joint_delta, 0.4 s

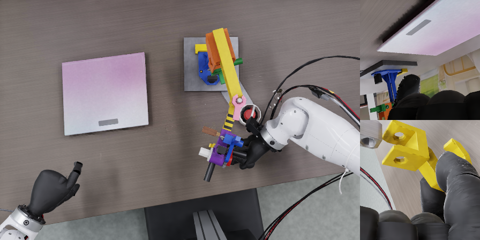R joints -36 -48 -10 -71 -150 38 -64, 328 -68 48, 36 61 -70, 88 -46 5, 7, tips 18 -133 189, 17 -155 186, -2 -123 118, 10 -123 107, 23 -120 99. L joints 51 -1 8 -92 47 -8 57, 329 355 128, 17 -51 -85, 89 -30 35, 47, tips -33 111 200, -28 169 199, -27 122 117, -12 121 111, 6 120 104. Camera 347 50 1167, 8 -1 -100, -16 -99 0

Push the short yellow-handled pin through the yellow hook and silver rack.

R500500500500500500500493t500500500i500499500l500500500 L524476522563393464485503t500500500i500500500m500500500
